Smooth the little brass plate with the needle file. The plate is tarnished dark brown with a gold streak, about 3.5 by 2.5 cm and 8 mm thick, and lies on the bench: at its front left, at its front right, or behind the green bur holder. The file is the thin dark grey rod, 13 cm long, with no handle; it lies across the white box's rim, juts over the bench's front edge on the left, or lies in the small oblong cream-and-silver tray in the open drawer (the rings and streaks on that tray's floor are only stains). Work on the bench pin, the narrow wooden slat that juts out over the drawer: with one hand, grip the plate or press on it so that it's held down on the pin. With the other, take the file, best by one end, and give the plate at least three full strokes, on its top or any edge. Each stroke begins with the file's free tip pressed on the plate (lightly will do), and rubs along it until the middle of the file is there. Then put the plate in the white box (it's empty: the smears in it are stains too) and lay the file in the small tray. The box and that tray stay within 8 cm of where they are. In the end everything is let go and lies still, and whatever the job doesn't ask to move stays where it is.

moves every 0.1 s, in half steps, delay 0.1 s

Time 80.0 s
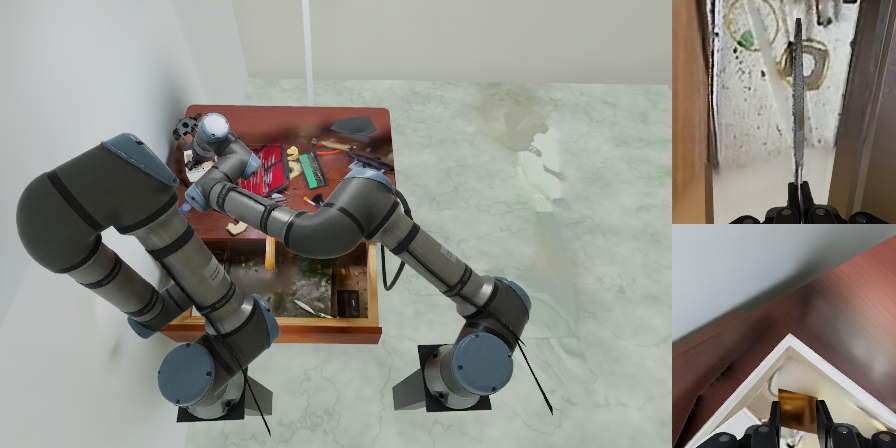C561 R389752449456585530556500583027 L406796340502599484599500511005

R498504498
hold
hold
hold
hold
R502498500500500500514 L502500500500500500514
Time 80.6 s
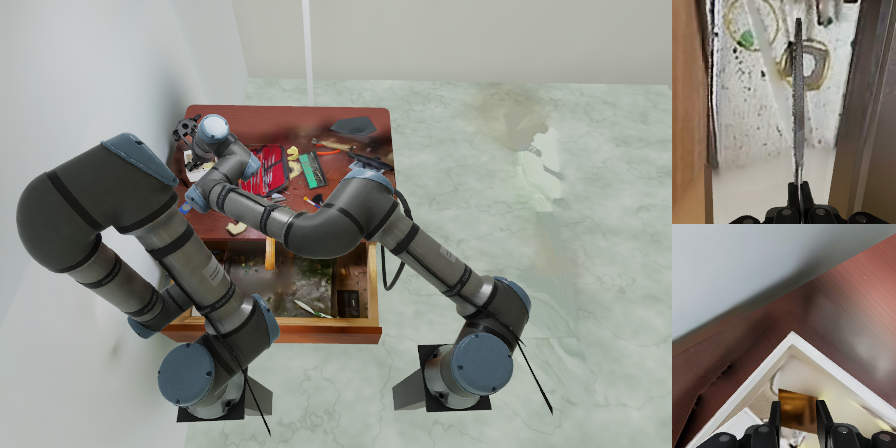C561 R388753448456585530556500583027 L406797340502599484599500511005

R502498500500500500509 L500500500500500500509
R502498500500500500509 L500500500500500500509
R500496500500500500509 L500500500500500500509
R500496500500500500509
R500494500
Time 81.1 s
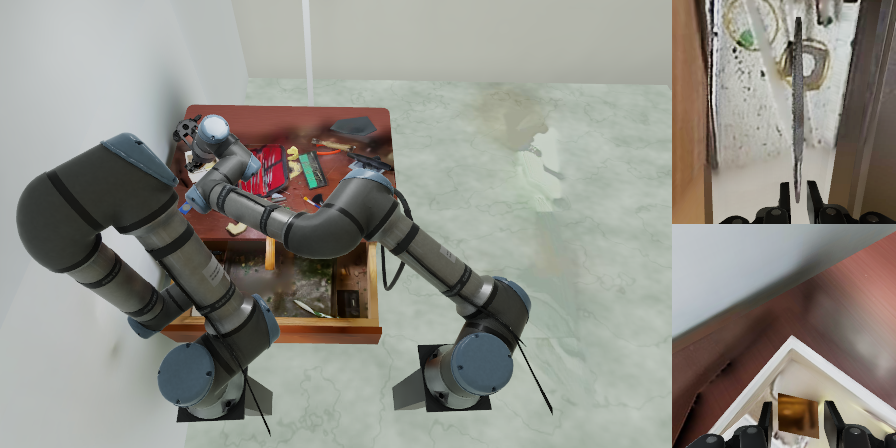C561 R389753448456585530556500583036 L406797340502599484599500511013

R500494500
R500494502
R500494502
R500494502
R500494502
R498494502
R498494502
R505464497 L500452500
R511434494 L500404500
R516406489 L502358498
R520388487 L502328498
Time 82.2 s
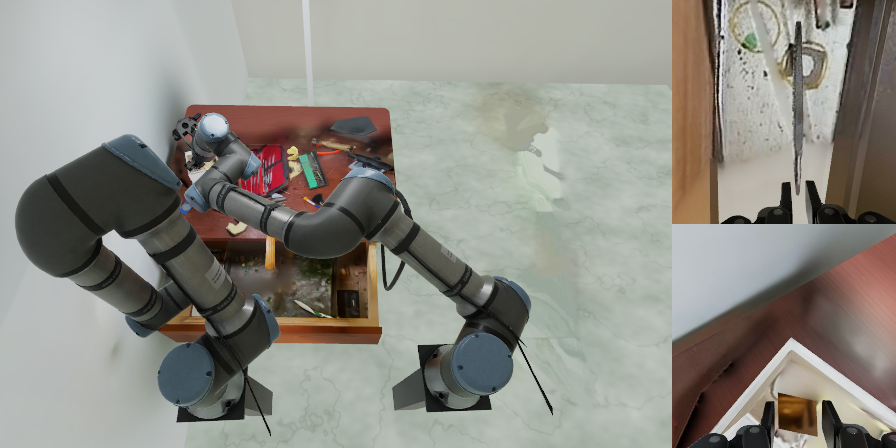C561 R389749448456585529556500583036 L405790341502599484599500511013

R523378486 L503314496
R518404489 L503354496
R518402489 L505350497
R514430492 L505394497
R509450493 L503426496
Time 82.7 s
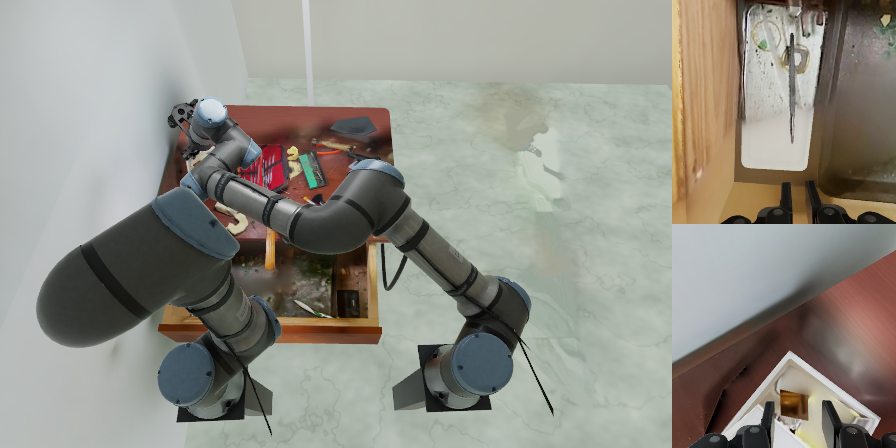C561 R392734446456585529556500583036 L405766341502599484599500511013

R505470497 L502456498
R502484498 L502478498
R502490500 L502490498
R500494500 L500496500
R500494500 L500498500
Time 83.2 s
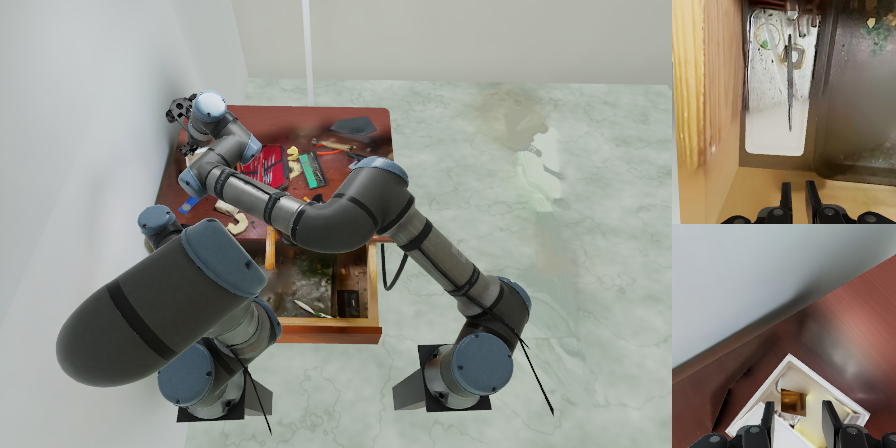C561 R393731445456585529556500583036 L406761340502599484599500511013

R500496500
R500496500
R500496500
R500496500
R500496500
R500494500
R500496500
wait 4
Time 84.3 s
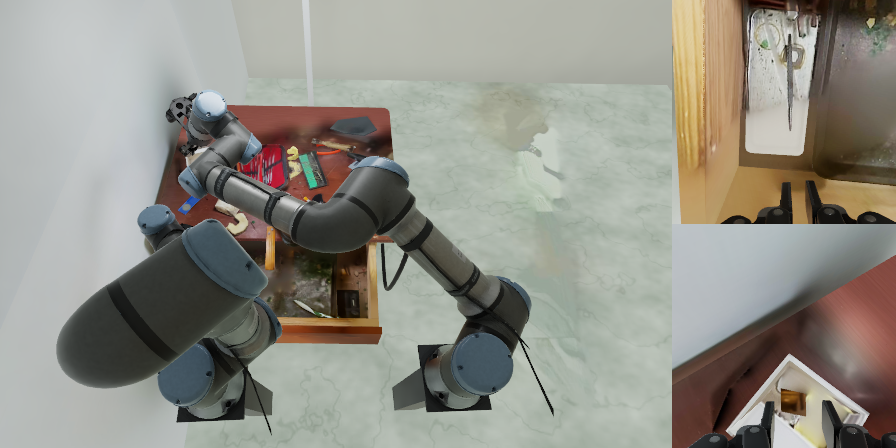C561 R393730445456585530556500583036 L406761340502599484599500511013

hold
hold
hold
hold
hold
